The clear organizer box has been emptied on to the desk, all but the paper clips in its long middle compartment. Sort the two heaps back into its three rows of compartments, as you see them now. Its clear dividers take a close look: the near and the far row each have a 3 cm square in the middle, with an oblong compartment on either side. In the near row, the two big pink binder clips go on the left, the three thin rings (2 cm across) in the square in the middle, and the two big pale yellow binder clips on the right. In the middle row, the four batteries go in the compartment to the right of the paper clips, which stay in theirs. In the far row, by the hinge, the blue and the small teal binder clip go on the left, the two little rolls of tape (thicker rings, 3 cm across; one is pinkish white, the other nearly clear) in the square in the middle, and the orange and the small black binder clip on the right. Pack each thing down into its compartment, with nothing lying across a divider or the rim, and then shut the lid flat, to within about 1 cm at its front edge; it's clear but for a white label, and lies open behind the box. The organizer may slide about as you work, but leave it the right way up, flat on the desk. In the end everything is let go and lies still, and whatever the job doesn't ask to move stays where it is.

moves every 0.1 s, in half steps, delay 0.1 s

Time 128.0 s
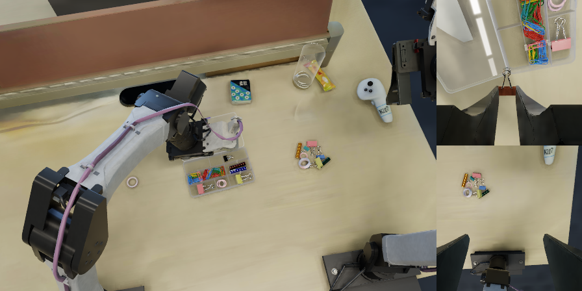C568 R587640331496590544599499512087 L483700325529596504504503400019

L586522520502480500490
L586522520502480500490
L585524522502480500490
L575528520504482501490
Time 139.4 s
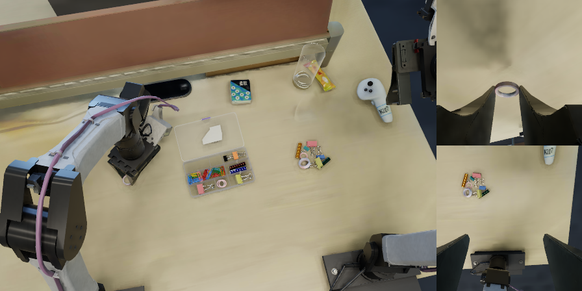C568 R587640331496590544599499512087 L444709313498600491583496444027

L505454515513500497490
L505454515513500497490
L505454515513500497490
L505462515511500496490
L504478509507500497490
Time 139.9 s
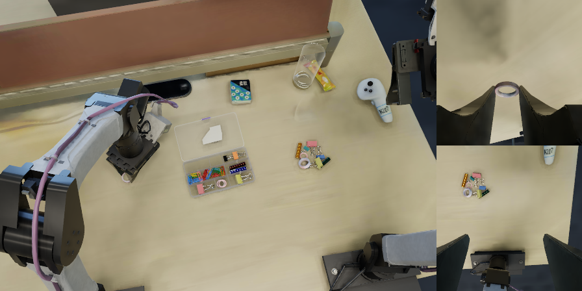C568 R587640331496590544599499512087 L445705314499600495583498444027

L501494502
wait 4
L512500503502494499490
L521498505505486497490
L545496511510472494490
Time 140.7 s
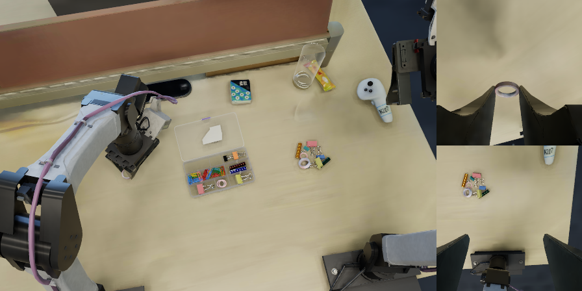C568 R587640331496590544599499512087 L445703315500600497583498444027

L566494518512462493490
L587492524516458492490
L595494524516456492490
L578500516512460495490
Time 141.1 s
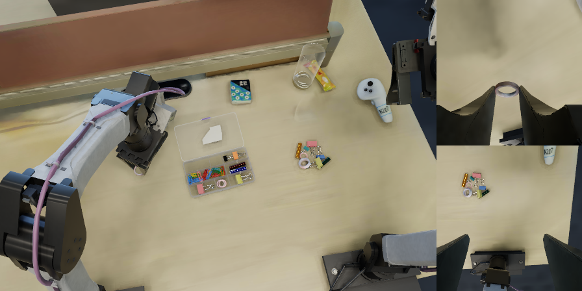C568 R587640331496590544599499512087 L454701318503600504591499458027

L578504516509460496490
L579510521511458496490
L571516521508462500490
L568524516508460502490
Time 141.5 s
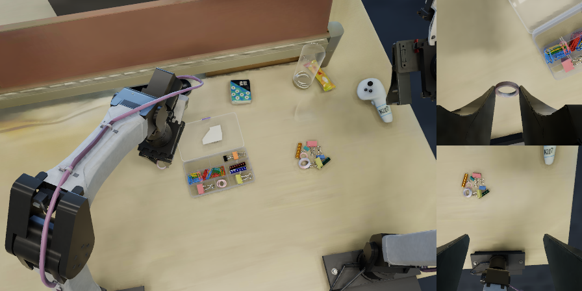C568 R587640331496590544599499512087 L467699321507599513596496473027

L572528519509456504490
L563526519509462506490
L565528521509460506490
L566530526511458507490
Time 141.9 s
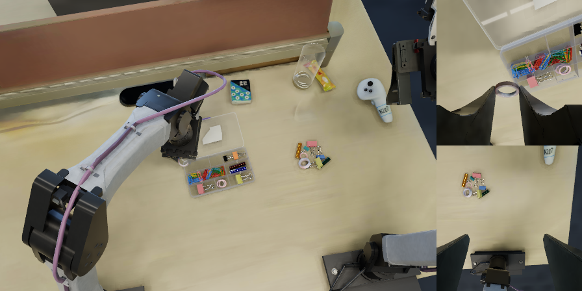C568 R587640331496590544599499512087 L479699323506598518599496489027

L560532522510460509490
L555536519510462509490
L545536519510464509490
L539538519510468511490
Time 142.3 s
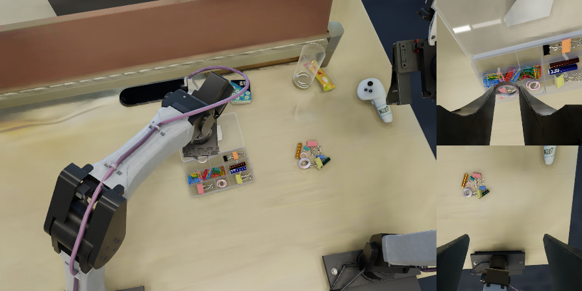C568 R587640331496590544599499512087 L490701325502597523600496506027

L533536518510472511490
L523534514508478510490
L512538509506480510490
L506540508506484510490
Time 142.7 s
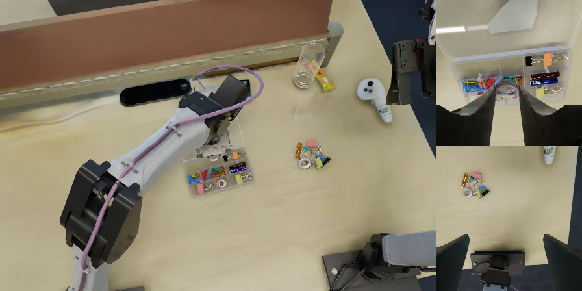C568 R587640331496590544599499512087 L495702327499596527599496517027

L504544507506486510490
L503548505504488511490
L500552500503488513490
L499554498501490513490
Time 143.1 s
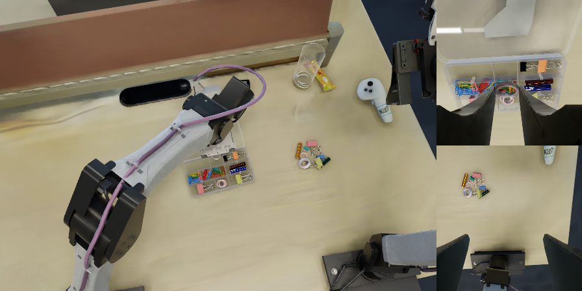C568 R587640331496590544599499512087 L497704328497595530597496522027

L497546497502492511490
L493544494499494512490
L489542493499496512490
L490544491497496514490
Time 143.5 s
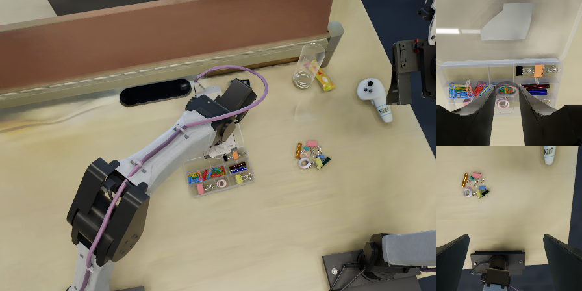C568 R587640331496590544599499512087 L498704329497595531597495525027

L490544491497498514490
L490542491497498514490
L490536491498498510490
L491522494499498506490
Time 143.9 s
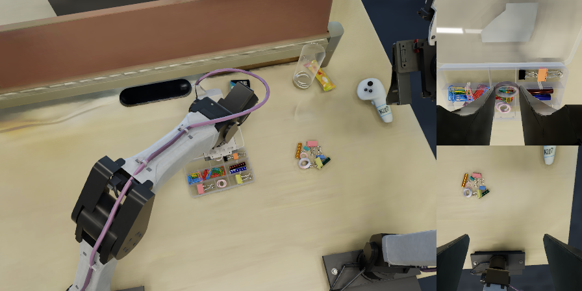C568 R587640331496590544599499512087 L497708329494595531597498526027

L493510496
L498506500
hold
hold
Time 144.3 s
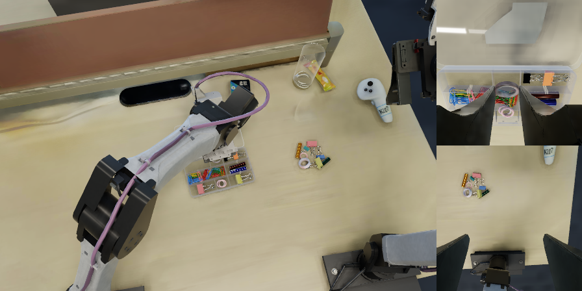C568 R587640331496590544599499512087 L496709328491595531596500527027

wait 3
L500500498
L501500496
L501500496
hold
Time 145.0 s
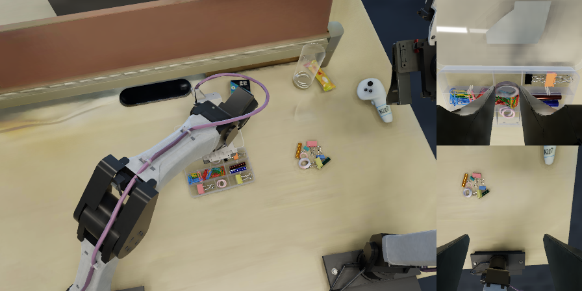C568 R587640331496590544599499512087 L496710328491595530596501527027

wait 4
L502504500
L502510500
L500510498
L499506498
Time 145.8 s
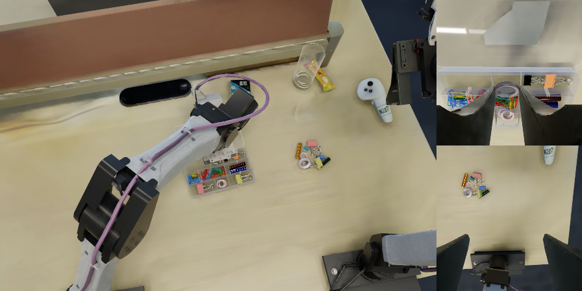C568 R587640331496590544599499512087 L496711328491595531596500527027

hold
hold
L500500500500500500514
L500500500500500500510
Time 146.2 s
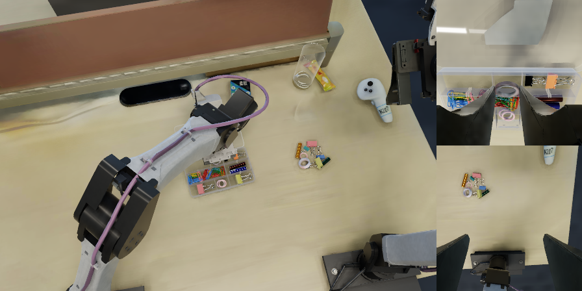C568 R587640331496590544599499512087 L496712328491595530596500527029

L500500500500500500506
hold
hold
hold
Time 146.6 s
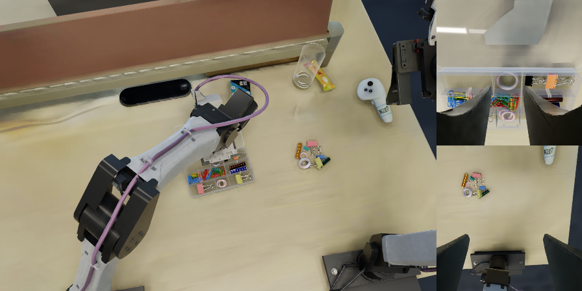C568 R587640331496590544599499512087 L496712328491595530596500527037

R490506500496496499460 L500498500
R478510497490492498460 L500496500
R462532495483484494467 L500490500
R449552498477478493488 L502484500
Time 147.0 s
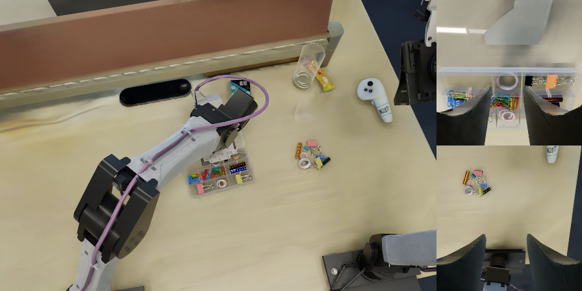C568 R584641331494591542599499515045 L496712328491595530596500527037

R449570496476478490494 L502478500
R453580497474480490500 L503470503
R462576497478484489500 L507464506
R462576497480486489500 L502448509505500497500
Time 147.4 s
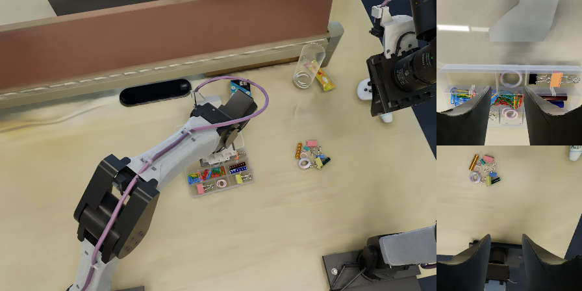C568 R576651330493595530596499528037 L495712326490595528596502527037

R462580495482486488500 L496436507507500496500
R462580495482486488500 L494426509510500494500
R464582494480486487500 L472416504512500493500
R464582494480484487500 L451412497514502493500
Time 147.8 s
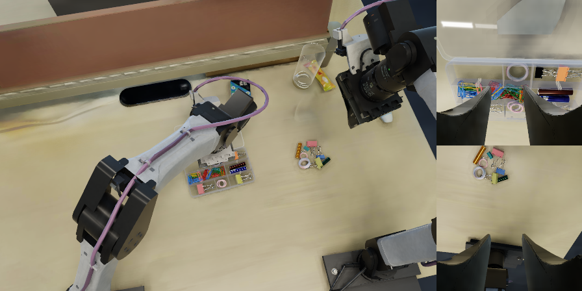C568 R569663329495598520592497538037 L494709325488596527596504527037

R467582492481484485500 L435422487512502495500
R467582492481484485500 L424438484509502498493
R467584492481484483500 L418450481509502498493
R469582493483484484500 L421456479506504499500
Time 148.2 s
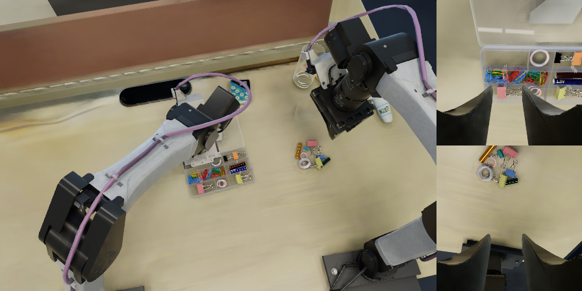C568 R562676329499599511588496547037 L485701321490595530596502527032

R469584491483484484500 L419456479509504498500
R469584491483482484500 L421458479509504498500
R472584489483482484500 L420462475507506497500
R474582488484482482500 L422466475507506497500
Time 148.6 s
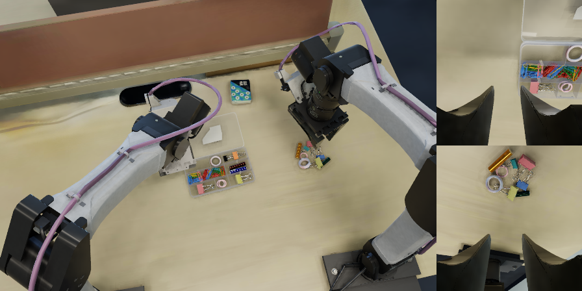C568 R556688328505600503583495556037 L471697316489594531596502529031

R476580488484480480500 L420470473507506497500
R478576491484480480500 L424472474507506497500
R488566491488482483500 L424474474507508497500
R497556495491484486500 L422476471507508497500
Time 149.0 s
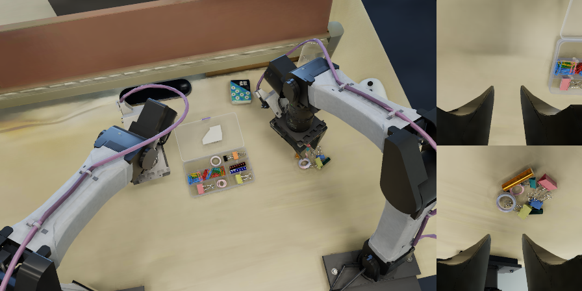C568 R551701327513599495577493564037 L458695312488594533596501529031

R502546499493486488500 L424478472504508499500
R505534495494488490500 L424478472506508499500
R506522493496492493500 L424482472507510497500
R505512495497494495500 L427484470507510497500
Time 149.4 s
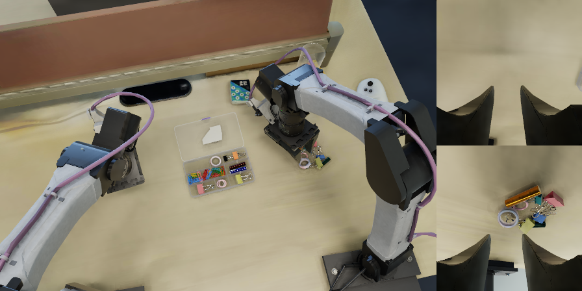C568 R550706327517598493574492567037 L445694307488593534595501530031

R503510495497494495500 L434484474507512497500
R503510495497494495500 L444486477504512499500
R503510495497494495500 L453488481504512499500
R503510495497496495500 L462490485504512499500
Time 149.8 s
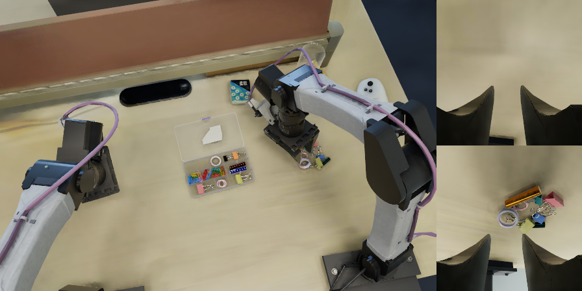C568 R550707327517598493573492568037 L433693302488593535595501530031

R503508497 L474490490505510497500
R502504499 L479490493507510497500
L483490494507508497500
L483492494506508499500
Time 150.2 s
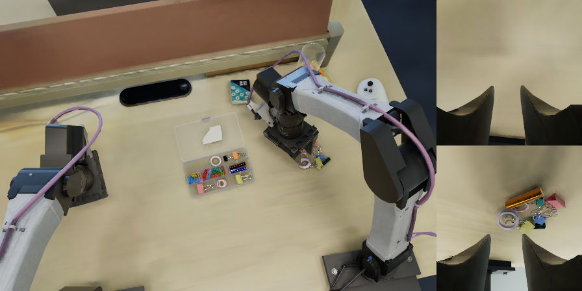C568 R551708326519598492572492569037 L428694300489593535596500529031

L485492494504506499500
L485492494504506499500
L485490494507506497500
L487490495507506497500
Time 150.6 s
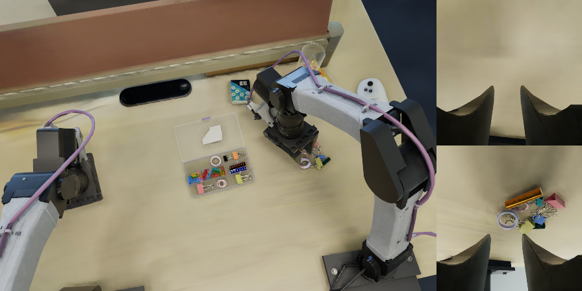C568 R551708326519598492572492569037 L425694299489593535596501528031

L494488501507506497500
L498488501507506497500
L500490502505504497500
L500490502504504499500
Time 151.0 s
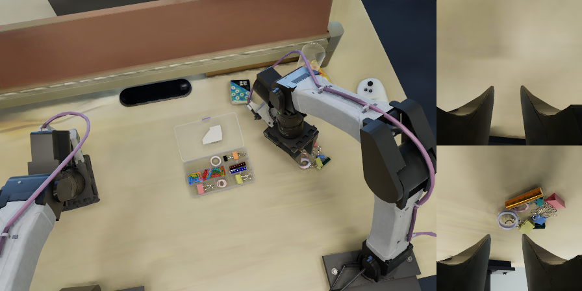C568 R551708326519598492572492569037 L424694298490593536596500527031

L500488502504504499500
L500488502504504499500
L500490502504502499500
L500492502
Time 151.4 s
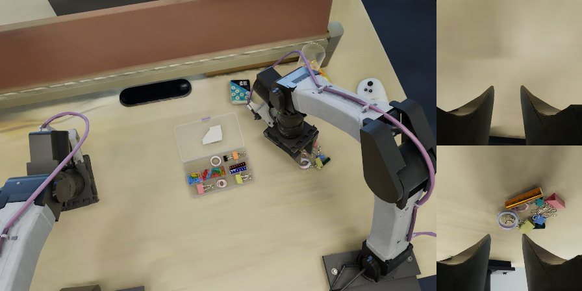C568 R551708326519598492572492569037 L424694298490592537596500527031

L500494502
hold
hold
hold
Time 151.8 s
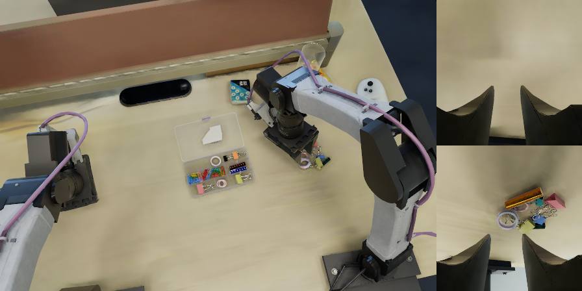C568 R551708326519598492571492569037 L424693298491592538597499526031

hold
hold
L500496502
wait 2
L500496502
R502510499 L500496502
R505518497500502498500 L499496504
R507530497502504499500 L499498504
R508536500503506497500 L500498502
R511534498503508497500
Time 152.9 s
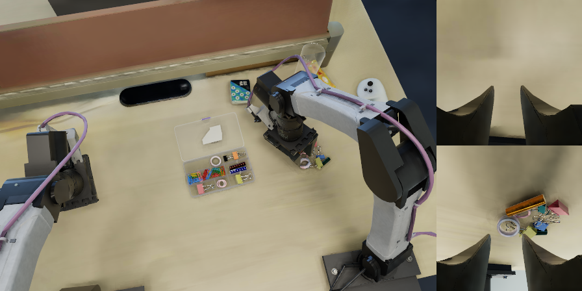C568 R551711326519598493572491569037 L424693298491592538597499526031

R510530500503508497500
R508516502503508497500
R505506505502506499500
R504500507
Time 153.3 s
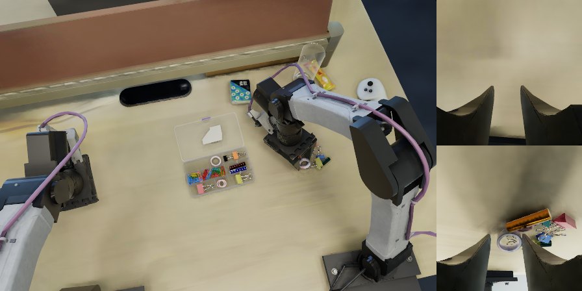C568 R552716325520598492572490568037 L424693298491592538597499526031

R504500507
R503500507
R503500507
R503500505
R503500505
R501500502500502500483
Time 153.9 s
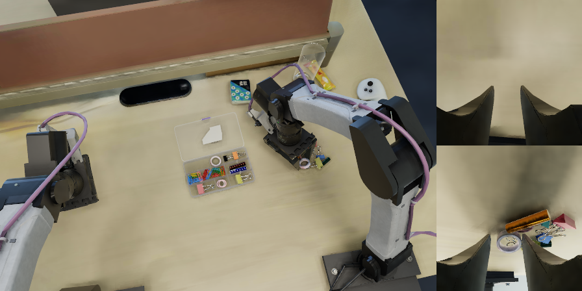C568 R552716325520598493573490568037 L424693298491592538597499526031

R501500502500502500483
R501498502500502500490
R501498502500500500492
R501498502500500500492
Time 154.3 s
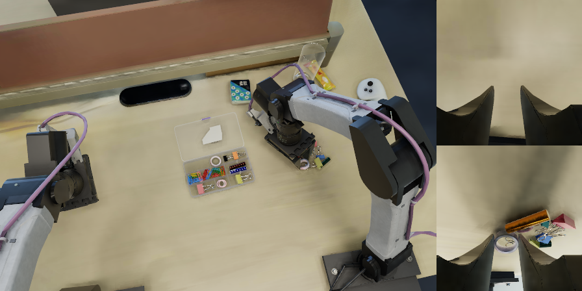C568 R552716325520598493573489567028 L424693298491592538597499526031

R501498502500500500492
R501496502
R501494502
R499488504
R499484504
R497472505
R495462505
R494446509
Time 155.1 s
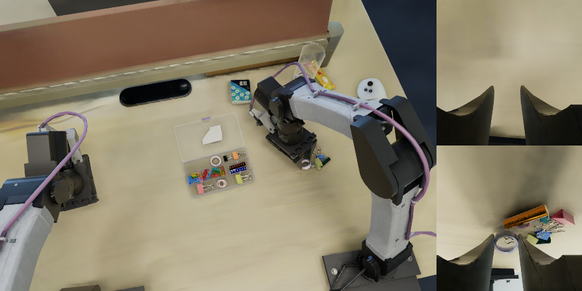C568 R552715325521597491574490567028 L424693298491592538597499526031

R494432509505500503490
R491430512509500504490
R489434514511500507490
R489448514511500507490
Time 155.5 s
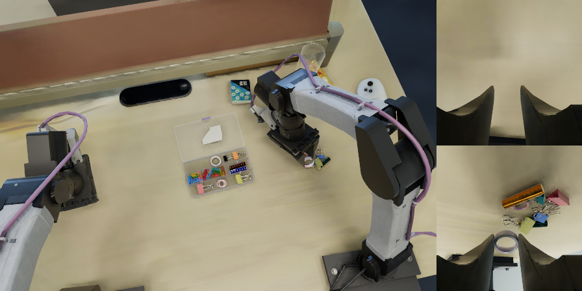C568 R553709325523597489574490567028 L424693298491592538597499526031

R491462510511498507490
R492470508509498506490
R492472506509498506490
R492472506509498506490
R492472506509498506490
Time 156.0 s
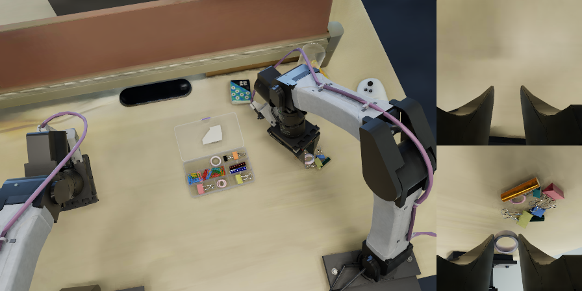C568 R552706325523597490574490567028 L424693298491592538597499526031

R495476505507498504490
R495486503
R498496501
hold
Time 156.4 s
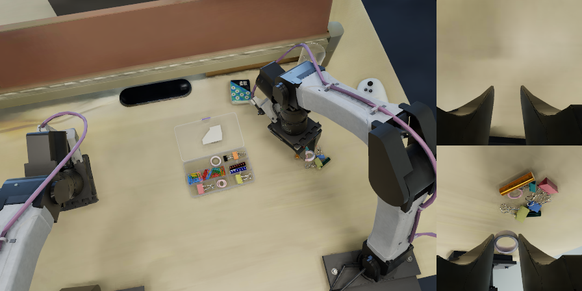C568 R552703326520598493574489567028 L424693298491592538597499526031

hold
R488498499505504505490
R477498501510508511490
R452494501518516521490
R433496497524520528490
R417500485522522528490
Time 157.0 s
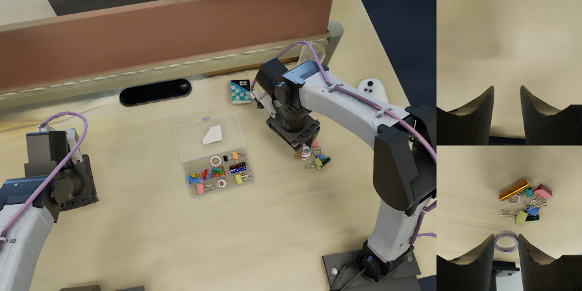C568 R548701329514599502577487563028 L424693298491592538597499526031

R413504477519522525490
R425508476512520519490
R427510477512522519490
R424512482516524520490
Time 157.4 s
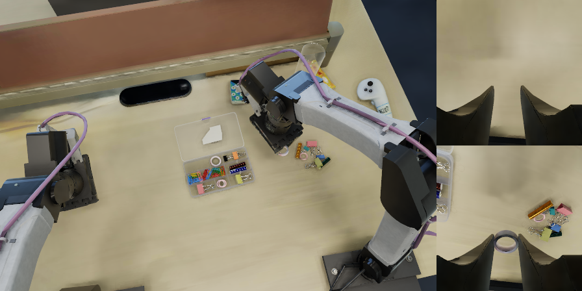C568 R534700329501599516583490555028 L424693298491592538597499526031

R432510484514522518490
R434510484515522516490
R431512488519522515490
R437512487520520513490
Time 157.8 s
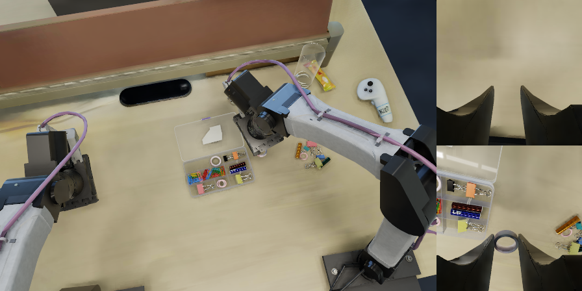C568 R521699329491596528588494547028 L424693298491592538597499526031

R437516487520522511490
R436518491522524511490
R442520493520522509490
R452530493517522506490
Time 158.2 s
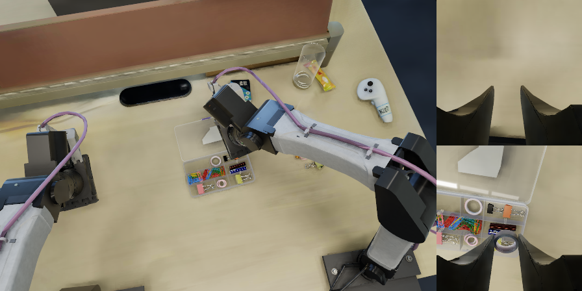C568 R507697329484589542592498539028 L424693298491592538597499526031

R462538495516520502490
R468544497515518499490
R477548495511516498490
R482544496509514498490
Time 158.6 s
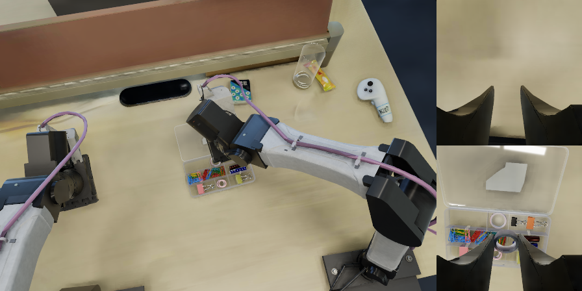C568 R499697329482583553595500533028 L424693298491592538597499526031

R493548496507512496490
R497554493506510493490
R502560492504508493490
R506562491504508493490
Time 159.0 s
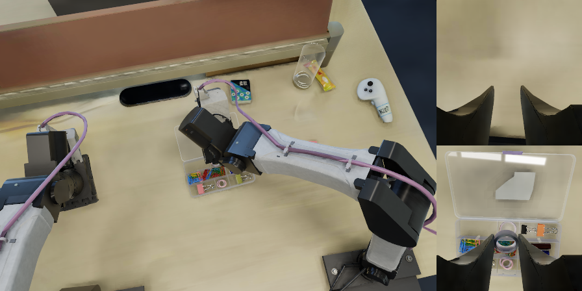C568 R495698330482579559596501528028 L424693298491592538597499526031

R507562489504506493490
R507558489502506492490
R509554490500504492490
R511550490498504491490
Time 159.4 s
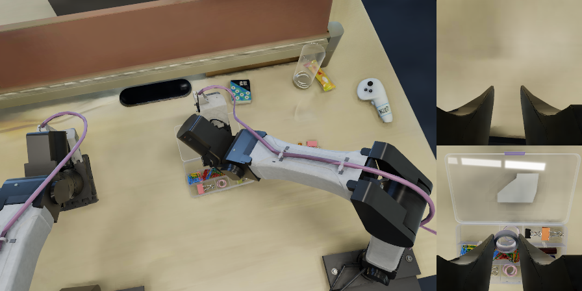C568 R494700330482576562597502526028 L424693298491592538597499526031

R513548489496502491490
R511546488496502491490
R511546488496502491490
R511546488496502491490
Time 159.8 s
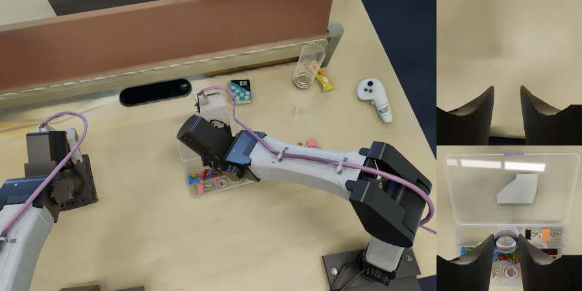C568 R494701330482576563597502525028 L424693298491592538597499526031

R511538490496500491490
R505520495
R500506498
hold
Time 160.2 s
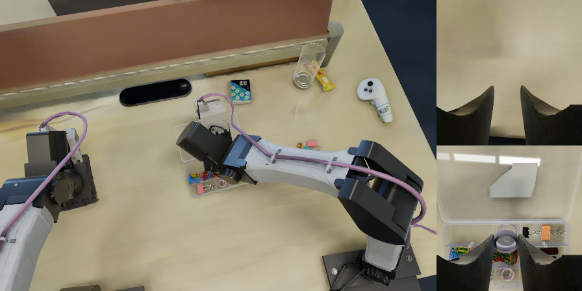C568 R496706329486578561597498525028 L424693298491592538597499526031

hold
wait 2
R501506502
R501514502
R503512503
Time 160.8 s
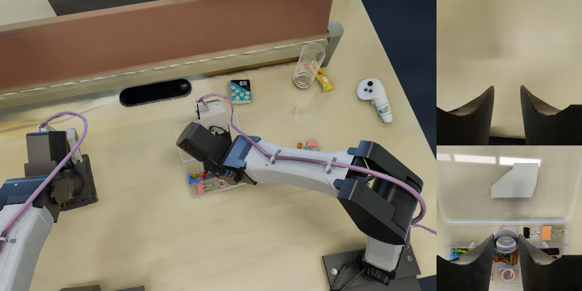C568 R495706329485577562597498525028 L424693298491592538597499526031

R504508501
hold
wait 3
R501504502
R501510502
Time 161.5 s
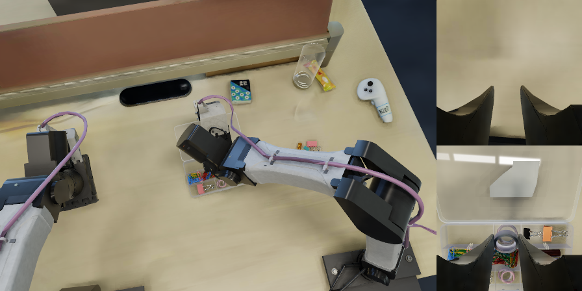C568 R495708328486578561597498525028 L424693298491592538597499526031

R502510500
R504508501
R504504501
hold
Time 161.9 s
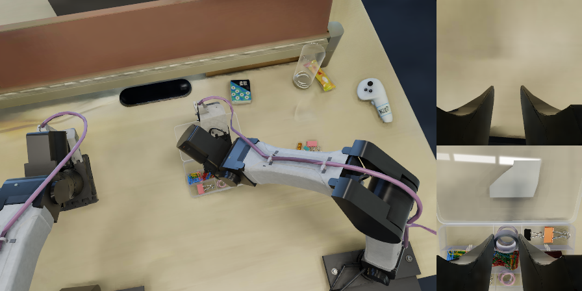C568 R495709329486578561597498525028 L424693298491592538597499526031

R501502502500500500514
R501500502500500500510
R501500502500500500506
hold
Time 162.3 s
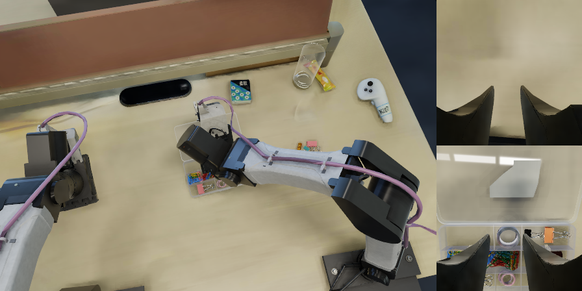C568 R495709329486578561597498525038 L424693298491592538597499526031

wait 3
R500498498
R500494498
R500488500
R500482500
R498472500496492499500
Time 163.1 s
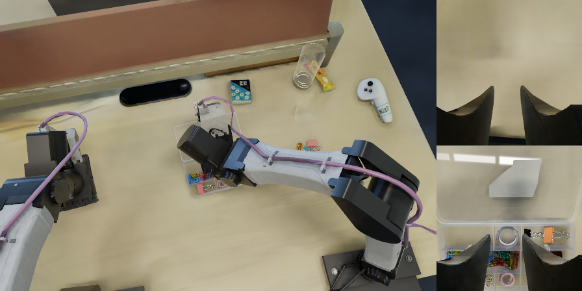C568 R496709328486578561597498525037 L424693298491592538597499526031

R496460501494484501500
R509444504489472502500
R524428512485462503500
R544424512483454502500
